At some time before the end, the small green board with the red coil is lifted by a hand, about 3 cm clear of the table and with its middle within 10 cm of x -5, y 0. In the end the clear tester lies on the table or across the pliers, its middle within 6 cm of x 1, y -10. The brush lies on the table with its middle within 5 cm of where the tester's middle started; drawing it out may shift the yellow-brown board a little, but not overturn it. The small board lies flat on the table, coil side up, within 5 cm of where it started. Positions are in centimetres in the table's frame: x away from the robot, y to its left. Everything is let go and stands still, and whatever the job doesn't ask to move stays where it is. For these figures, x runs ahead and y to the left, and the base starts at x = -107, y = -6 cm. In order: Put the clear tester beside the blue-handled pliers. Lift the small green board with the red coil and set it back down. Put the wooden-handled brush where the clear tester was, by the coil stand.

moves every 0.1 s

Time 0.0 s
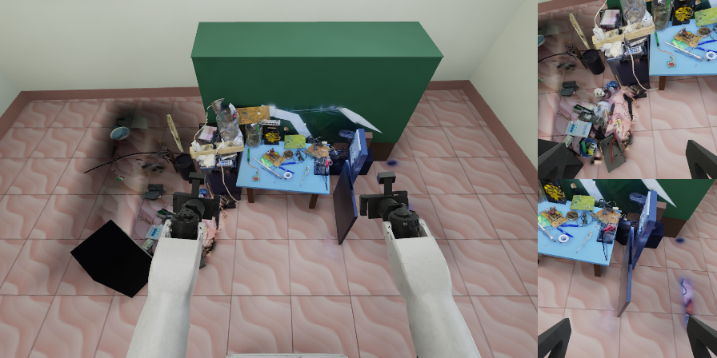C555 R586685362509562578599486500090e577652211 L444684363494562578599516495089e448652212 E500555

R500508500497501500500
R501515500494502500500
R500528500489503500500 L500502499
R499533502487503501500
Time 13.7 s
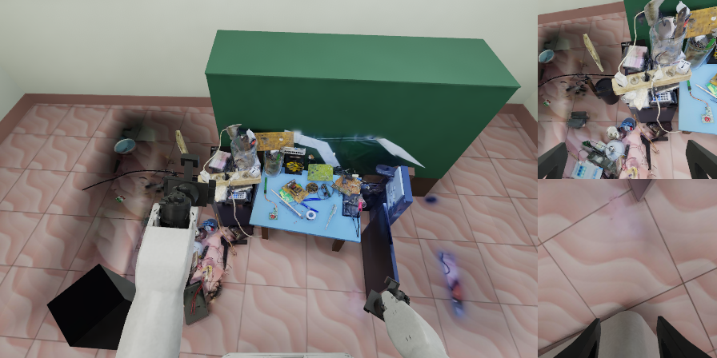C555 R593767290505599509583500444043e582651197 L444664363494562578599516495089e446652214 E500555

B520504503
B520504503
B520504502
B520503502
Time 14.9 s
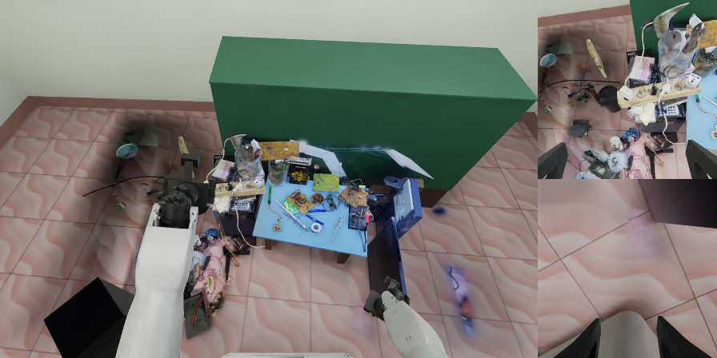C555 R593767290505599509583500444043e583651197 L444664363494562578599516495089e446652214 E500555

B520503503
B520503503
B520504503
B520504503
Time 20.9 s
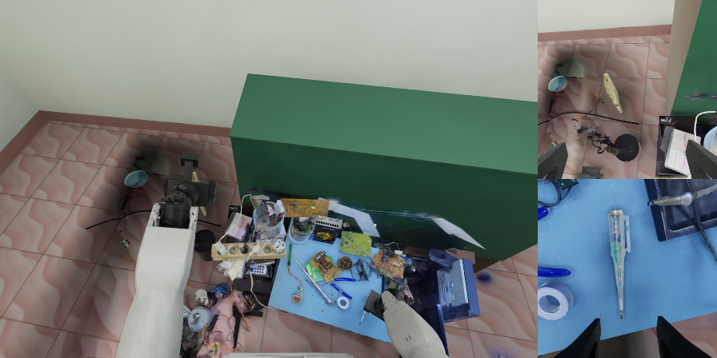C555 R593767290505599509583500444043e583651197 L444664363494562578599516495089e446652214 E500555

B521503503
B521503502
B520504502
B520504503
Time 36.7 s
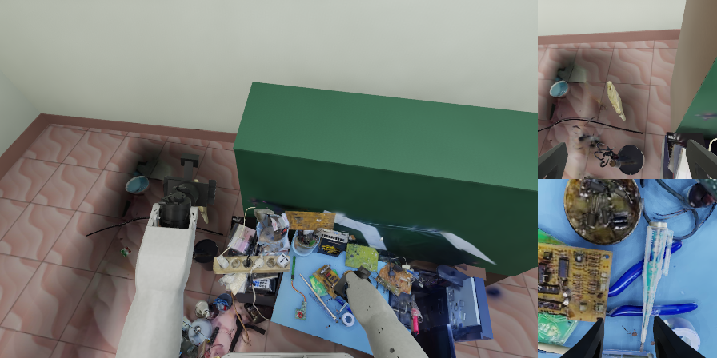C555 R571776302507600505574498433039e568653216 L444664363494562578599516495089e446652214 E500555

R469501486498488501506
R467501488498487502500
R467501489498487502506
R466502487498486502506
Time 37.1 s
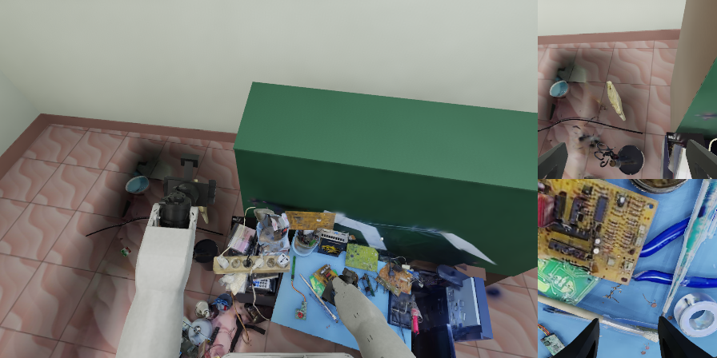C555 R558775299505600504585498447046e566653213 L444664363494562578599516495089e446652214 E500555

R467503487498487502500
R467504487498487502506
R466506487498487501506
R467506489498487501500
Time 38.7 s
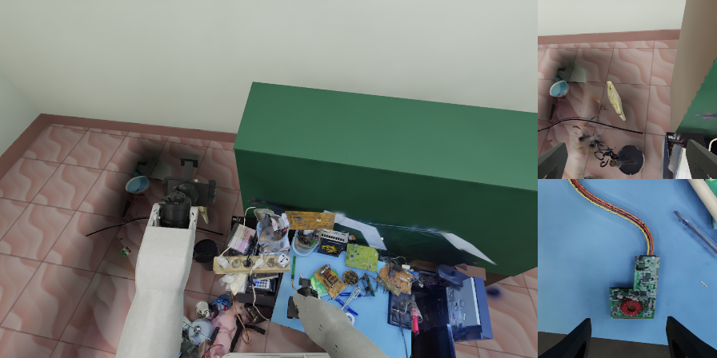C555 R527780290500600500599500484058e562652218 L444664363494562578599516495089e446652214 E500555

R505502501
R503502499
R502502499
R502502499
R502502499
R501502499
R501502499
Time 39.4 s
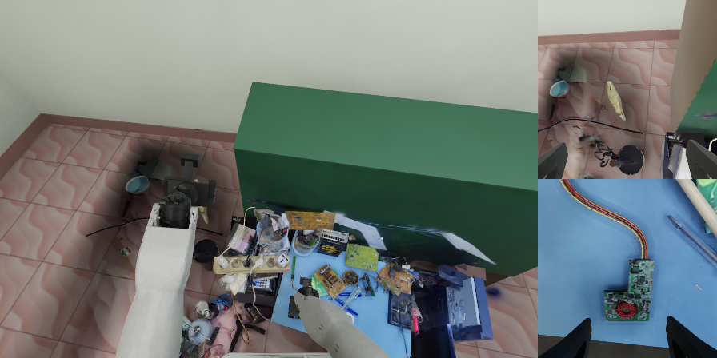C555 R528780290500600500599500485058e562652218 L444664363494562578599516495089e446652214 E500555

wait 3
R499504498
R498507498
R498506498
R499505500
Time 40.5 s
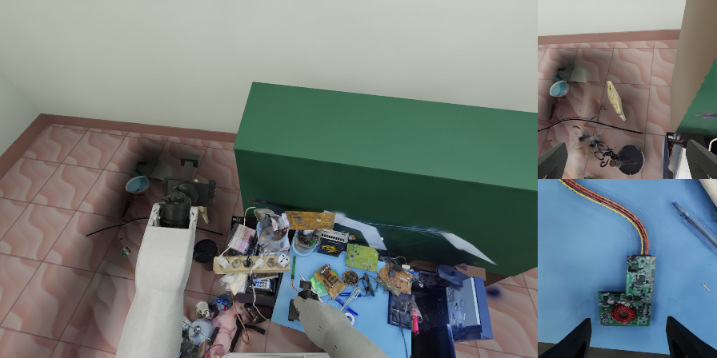C555 R529784288500600500599499485058e561652220 L444664363494562578599516495089e446652214 E500555

R497505501
R497506502
R497507502e500500511
R498505503e501500510
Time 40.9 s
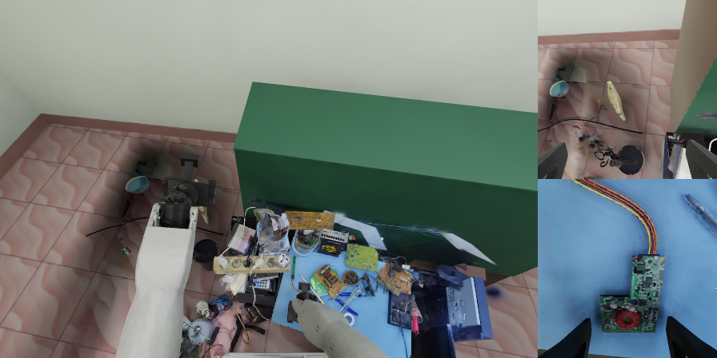C555 R527786287500600500599500485058e560652222 L444664363494562578599516495089e446652214 E500555

R500503505
R503503505
R502504503
R500503502
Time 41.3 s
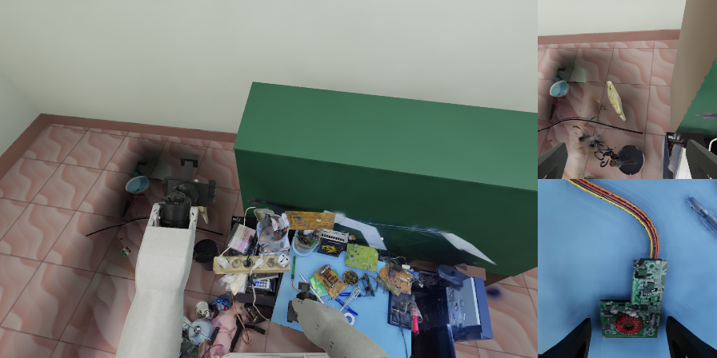C555 R528787288500600500599500485058e560652224 L444664363494562578599516495089e446652214 E500555

R500503503
R500500500
R500500500500500500500
hold
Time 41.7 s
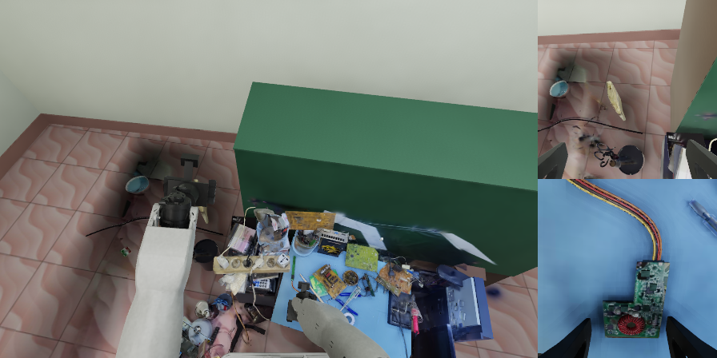C555 R527787288500600500599500485058e560652224 L444664363494562578599516495089e446652214 E500555

hold
R500501500500500500476
R500501500500500500476
R500502500500500500486
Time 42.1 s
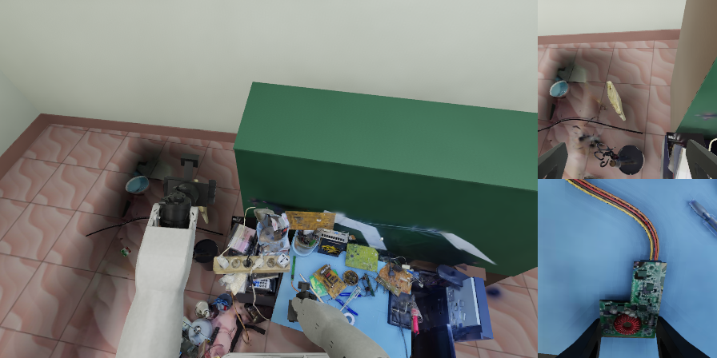C555 R527787288500600500599500485042e560652224 L444664363494562578599516495089e446652214 E500555

R500502499500500500492
R500501500500500500492
R500501500500500500492
R500497499
R500492500
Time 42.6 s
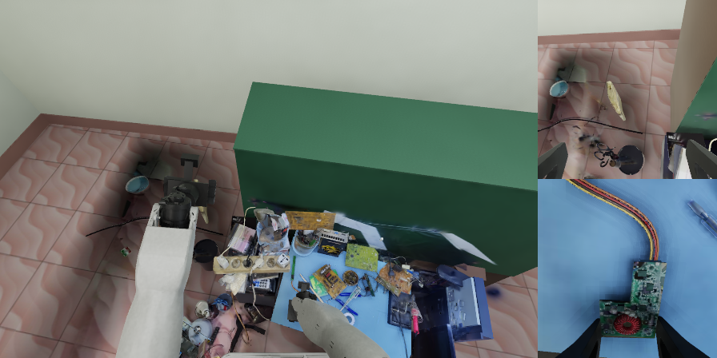C555 R527786288500600500599500485042e561652222 L444664363494562578599516495089e446652214 E500555

R500485499
R500481498
R500484498
R500489497
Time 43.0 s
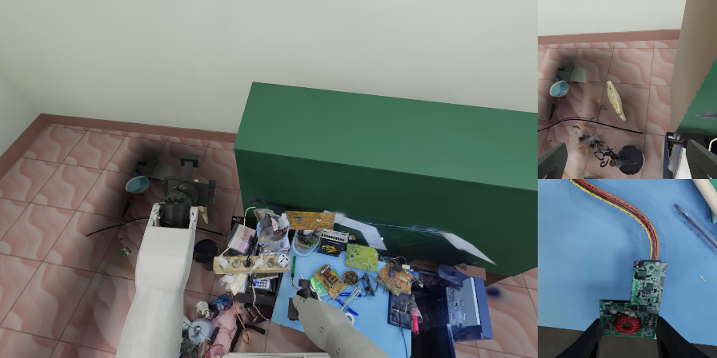C555 R527779288500600500599500485042e564652217 L444664363494562578599516495089e446652214 E500555

R499495499
R500499499
hold
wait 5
R500507504
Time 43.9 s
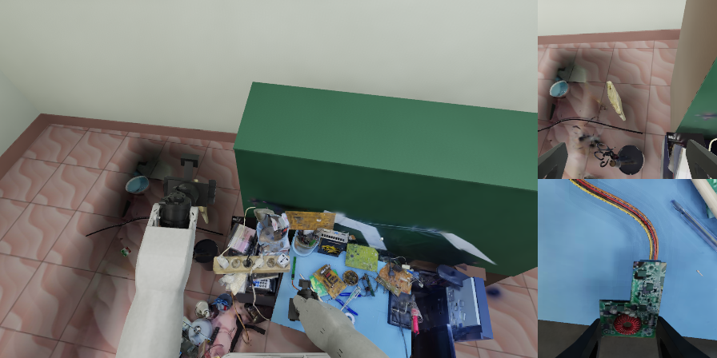C555 R527778288500600499599500485042e565653216 L444664363494562578599516495089e446652214 E500555

R499513507
R500511507
R498508511
R495508510
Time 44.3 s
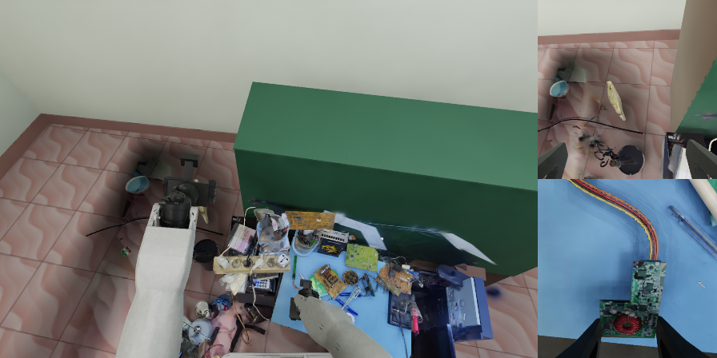C555 R528782289500600499599500485042e563652220 L444664363494562578599516495089e446652214 E500555

R497509507
R498508506
R499508505
R499508503
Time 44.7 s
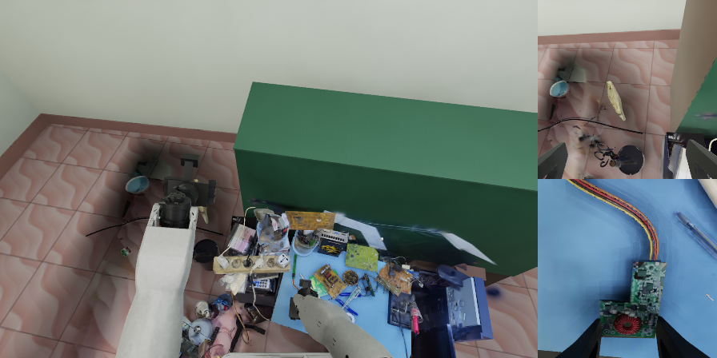C555 R528785289500600499599500485042e561652224 L444664363494562578599516495089e446652214 E500555

R499506502
R499504501
R499503500
R499502502501500500515
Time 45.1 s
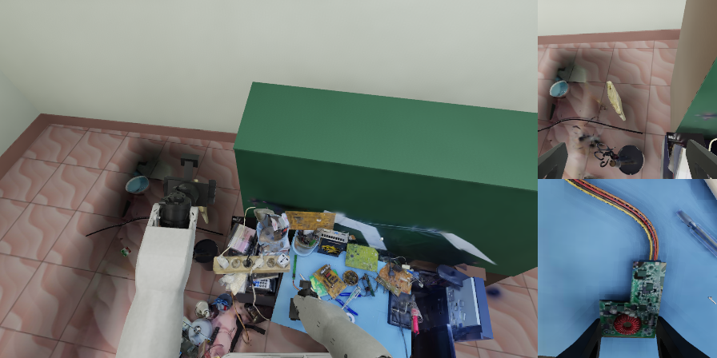C555 R529787289500600499599500485043e560652225 L444664363494562578599516495089e446652214 E500555

R499502502501500500515
R499502501500499500512
R499502501
R499501502
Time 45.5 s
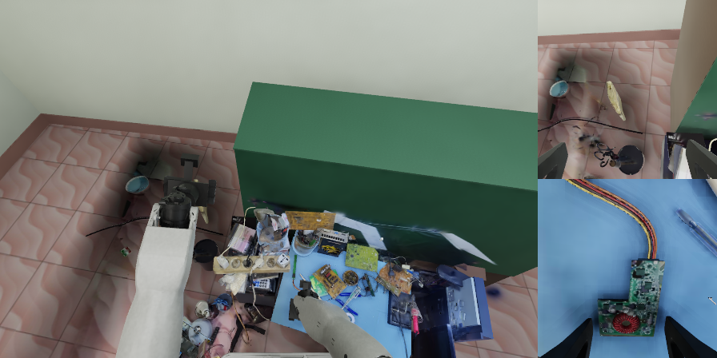C555 R529787289500600499599499485055e560652225 L444664363494562578599516495089e446652214 E500555

R498500503
R498501502
hold
hold
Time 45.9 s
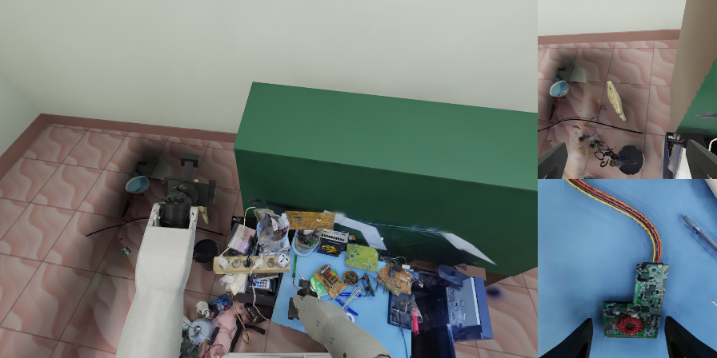C555 R528787290500600499599500485055e560652225 L444664363494562578599516495089e446652214 E500555

hold
R501502499
R501502499
R501502499
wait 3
R500492500
R500483500
R502473504501496500500
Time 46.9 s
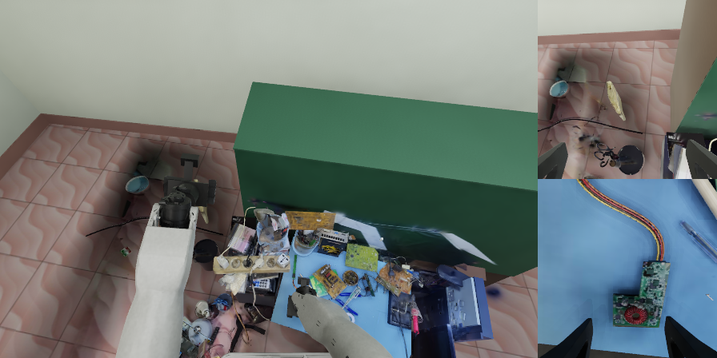C555 R527781291500600500599500487055e563652222 L444664363494562578599516495089e446652214 E500555

R508471505502491500500
R513482511503486500491
R517495517504483500492
R519501520503481499489
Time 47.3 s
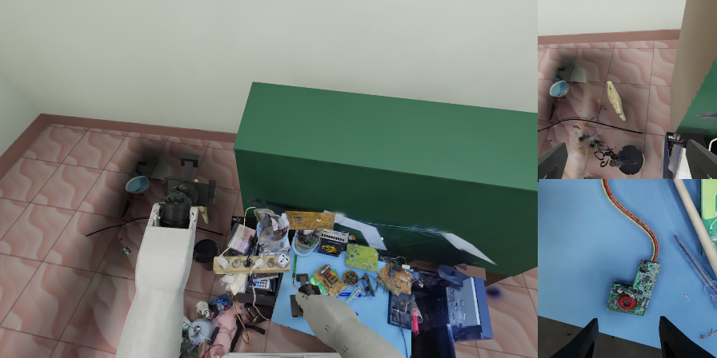C555 R529776293499600503600501508046e572652220 L444664363494562578599516495089e446652214 E500555

R521499528504481499495
R521498530505482500491e530494531
R521498528505482500494e530493531
R522498527504483500490
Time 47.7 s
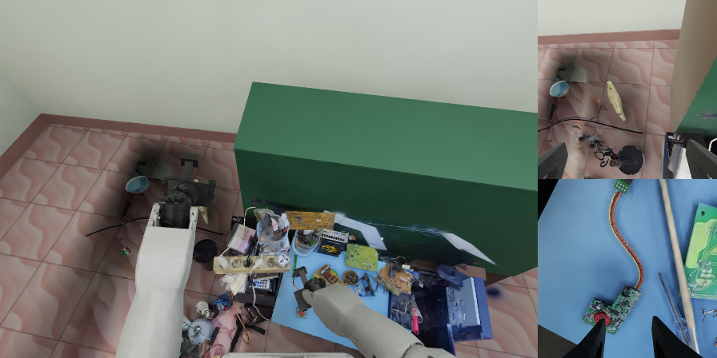C555 R534775301496600507594502535034e582650230 L444664363494562578599516495089e446652214 E500555

R521499526504485499494
R515498522504489500500
R509498518503491500496
R507500513502492501500
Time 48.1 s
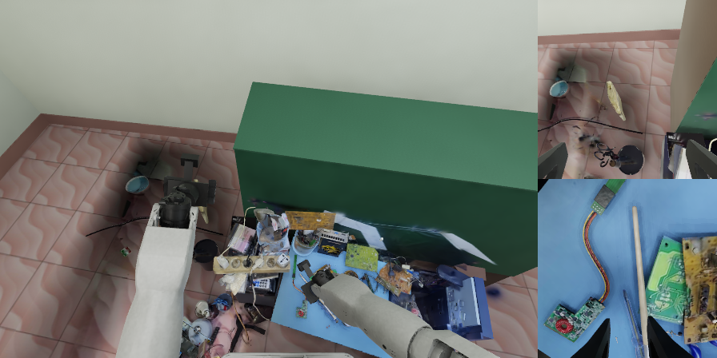C555 R539775308494599510587500549027e588647236 L444664363494562578599516495089e446652214 E500555

R505501510501493501500
R506500510502494500500
R507499511502496500500
R507499510501496500500
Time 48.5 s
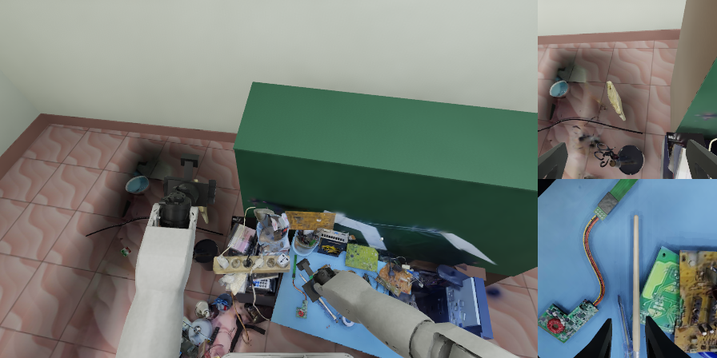C555 R540775310492599510583501556026e590646239 L444664363494562578599516495089e446652214 E500555

R506500509501494500500
R504500508501496500500
R503500507
R502501503e504499505
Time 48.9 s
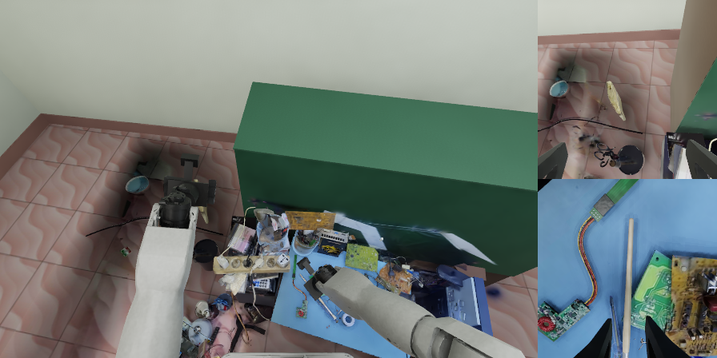C555 R541775311492599510580500560026e591645242 L444664363494562578599516495089e446652214 E500555

Re504499504
R501500503
R502500505
hold
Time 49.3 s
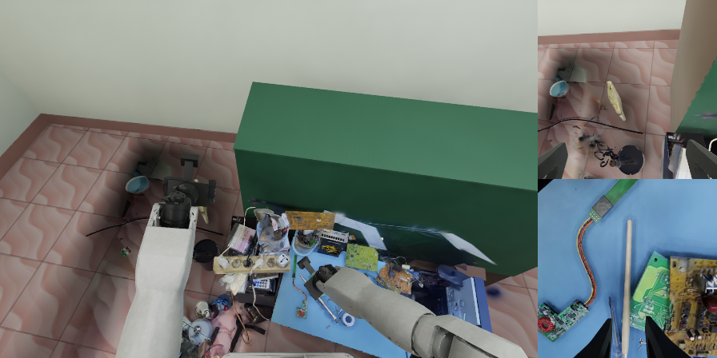C555 R542774312492599510580501560026e591645243 L444664363494562578599516495089e446652214 E500555

hold
hold
hold
R497510504500502500495
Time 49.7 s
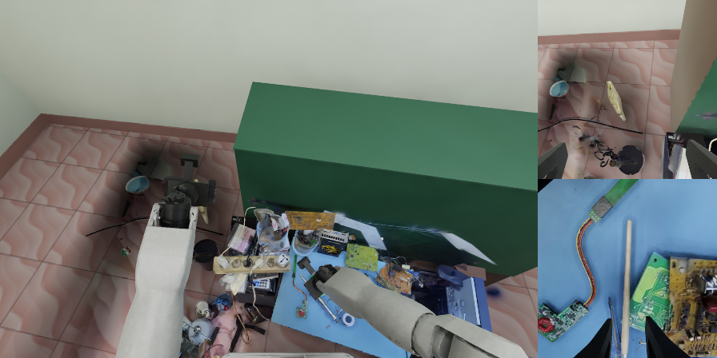C555 R542775312492599511580500560025e590645243 L444664363494562578599516495089e446652214 E500555

R494518509500504500495
R492523508500503500500
R485522506
R487516503
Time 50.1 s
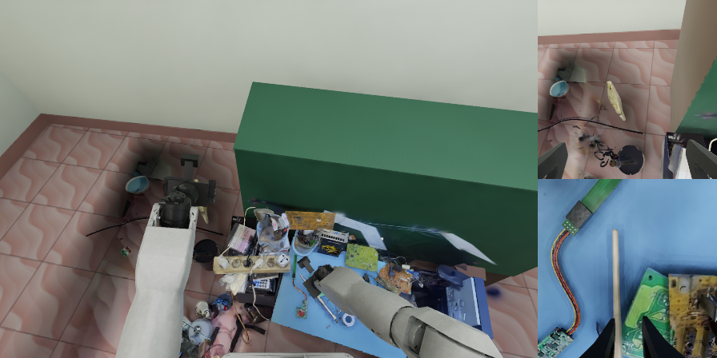C555 R542783315492599511582500557021e580645247 L444664363494562578599516495089e446652214 E500555

R494512501
R497507499
R502505499
R500503499500500500479
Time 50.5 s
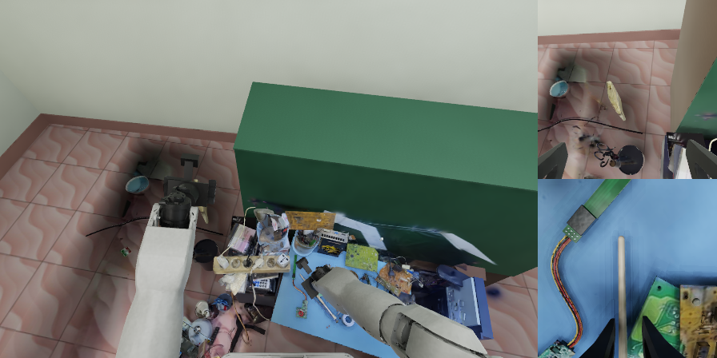C555 R541785315492599511582500557015e574645249 L444664363494562578599516495089e446652214 E500555

R499502499500500500479
R499501500500500500492
R498501499500500500495
R498502499500500500495
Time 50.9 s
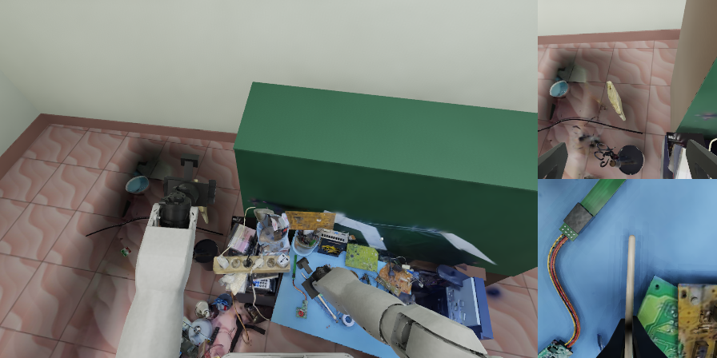C555 R541785315492599511582500557006e575645248 L444664363494562578599516495089e446652214 E500555

R498502499500500500495
R499495499
R498488499
R500478499
R507474497
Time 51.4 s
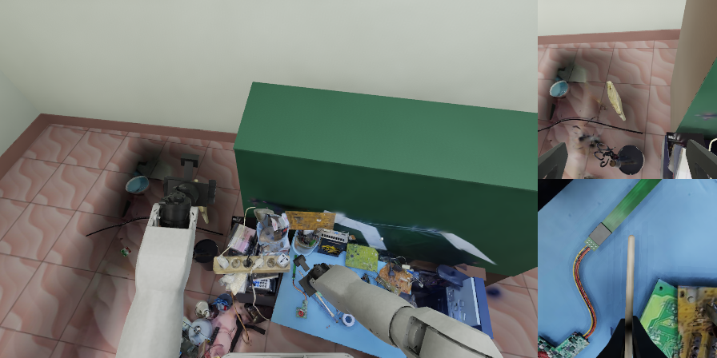C555 R538778316492599512582500557006e582645246 L444664363494562578599516495089e446652214 E500555

R509479496
R507486497
R503495497
R498499497
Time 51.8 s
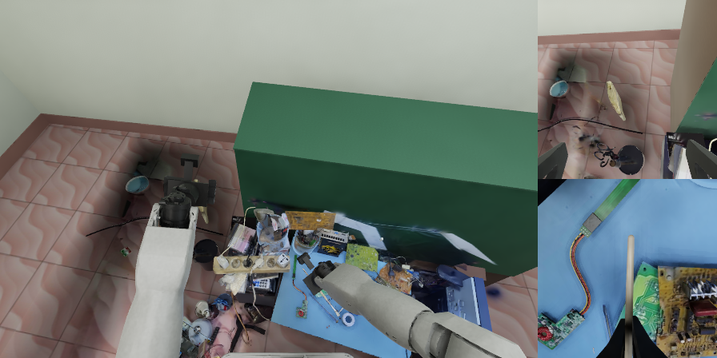C555 R541773315493599512582499557006e590645244 L444664363494562578599516495089e446652214 E500555

R498501497
R499502497
R500502498
R500502498
R501502498
R501502499
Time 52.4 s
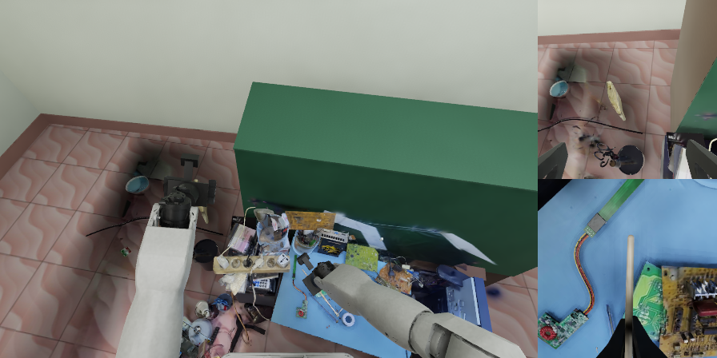C555 R541773315493599512582500557006e590645243 L444664363494562578599516495089e446652214 E500555

hold
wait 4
R512502494500501501495
R525502488500502500495
R538503482500503499495
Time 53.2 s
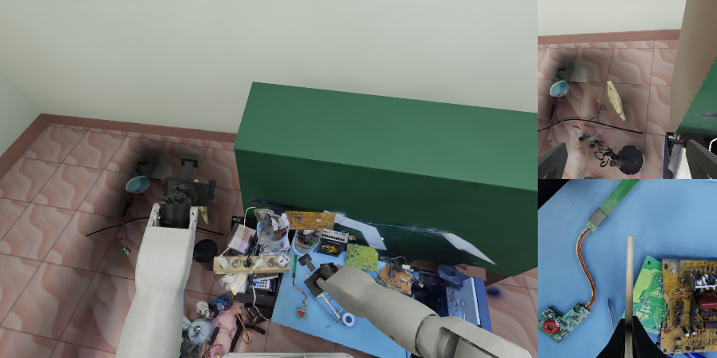C555 R544772313491599512583501556006e594644241 L444664363494562578599516495089e446652214 E500555

R546506480500504499495
R542505480500504500495
R538503482500503500495
R535502483500503500495
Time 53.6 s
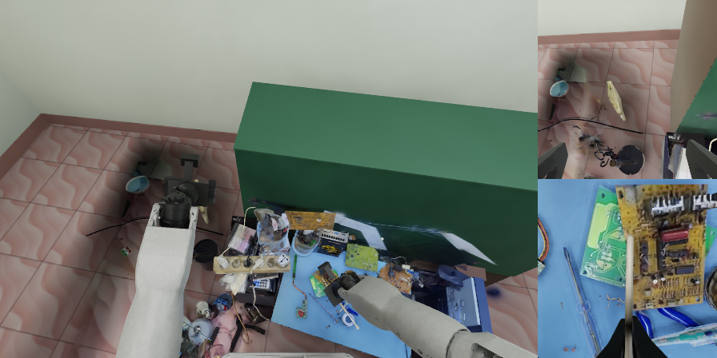C555 R560773305493599512586500551006e605643234 L444664363494562578599516495089e446652214 E500555

R534502484500504500495
R535503483500504500495
R537503482500503499495
R538503481500503499495
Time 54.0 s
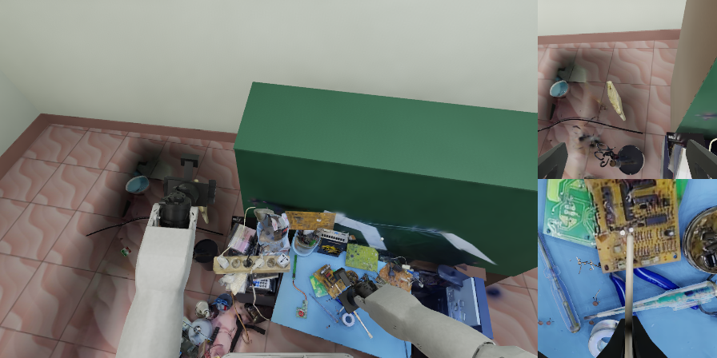C555 R572773299493599512588500547006e613640228 L444664363494562578599516495089e446652214 E500555

R538502482500503500495
R537502482500504500495
R537502483500504500495
R534510485501503500495
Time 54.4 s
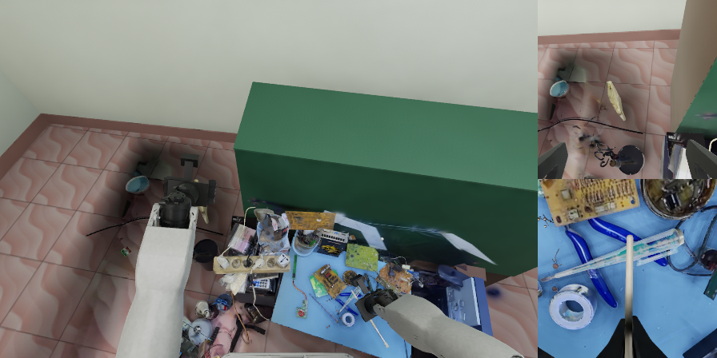C555 R586774293494599512591500542006e620637223 L444664363494562578599516495089e446652214 E500555

R529515487500502500495
R524517490
R512510495500501500495
R502512500
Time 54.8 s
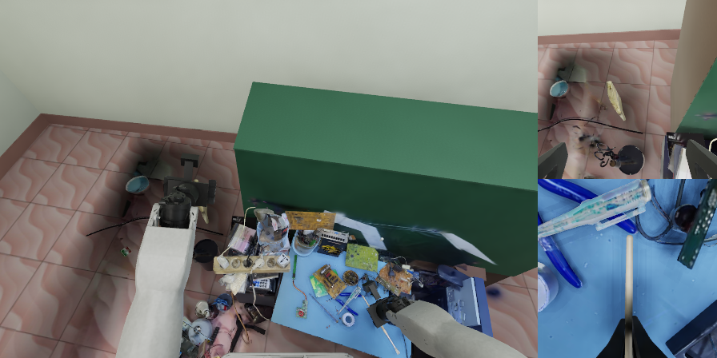C555 R595778289495599512592500539006e621637222 L444664363494562578599516495089e446652214 E500555

R497514503
R496516502
R497512505
R499509506
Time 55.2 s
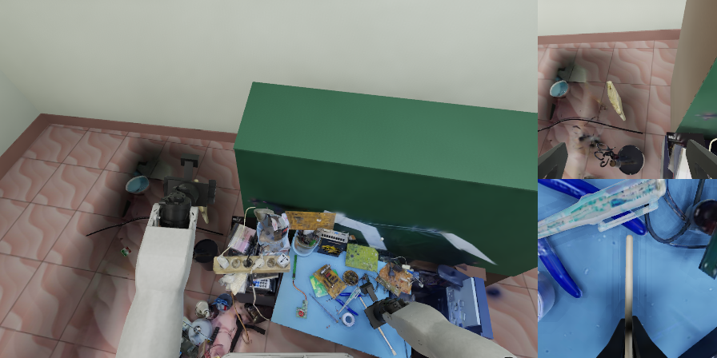C555 R594783288494599512592501539006e616639224 L444664363494562578599516495089e446652214 E500555

R499508504
R499508502
R498508500
R497506500
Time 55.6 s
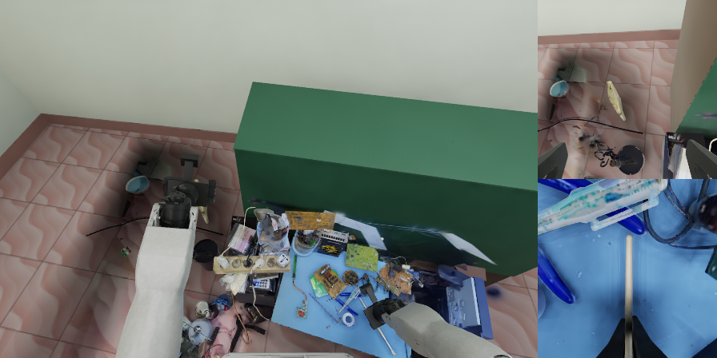C555 R594786288494599512592501539006e614641225 L444664363494562578599516495089e446652214 E500555

R497504501
R499502502501499500517
R499502502501499500517
R499501502501500500514
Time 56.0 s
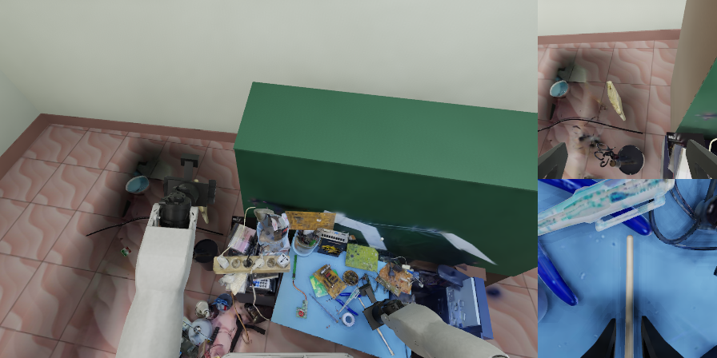C555 R594786288494599512592500539020e613641225 L444664363494562578599516495089e446652214 E500555

R500501501
R499502501
R500502501
R499501501
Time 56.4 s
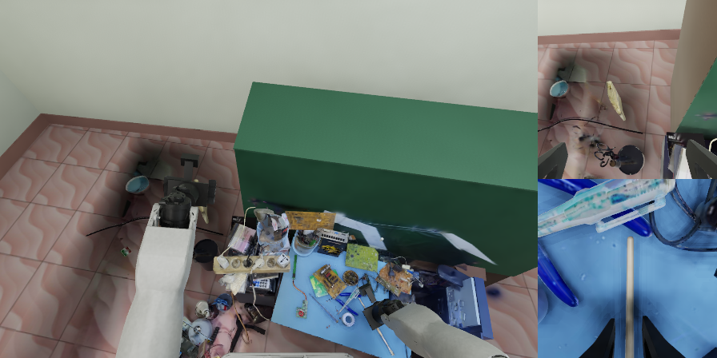C555 R594786288494599513592500539021e613641225 L444664363494562578599516495089e446652214 E500555

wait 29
R500493500
R500484500
R499468497
R503458493500500500500
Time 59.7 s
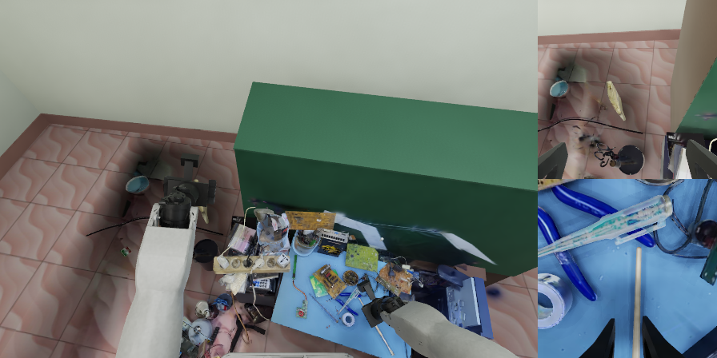C555 R591777290494599514592500540021e620637221 L444664363494562578599516495089e446652214 E500555

R498452486502500501500
R493450482504500501500
R486454478504499503500
R485459477503499503500
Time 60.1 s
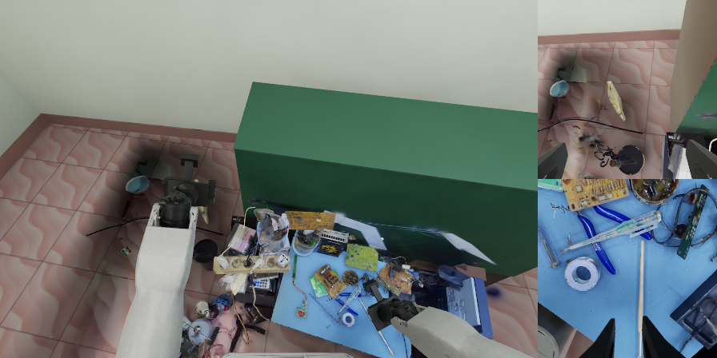C555 R587757286492598521592499540021e634628211 L444664363494562578599516495089e446652214 E500555

R490471482e516488476
R494481487501500501500e509493481
R497493492
R498500492
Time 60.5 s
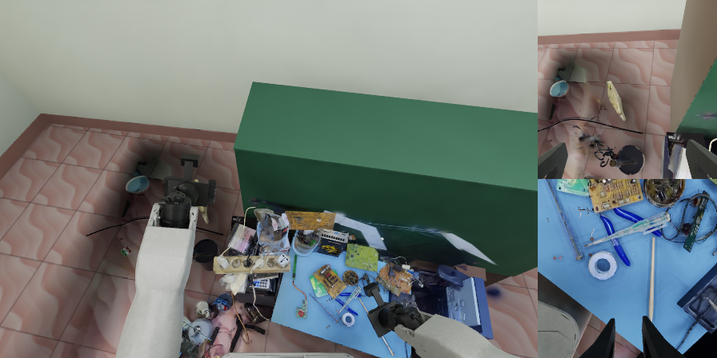C555 R584750283490597522592500540021e638625205 L444664363494562578599516495089e446652214 E500555

R501502496
R502502498
R502503498
R501503499
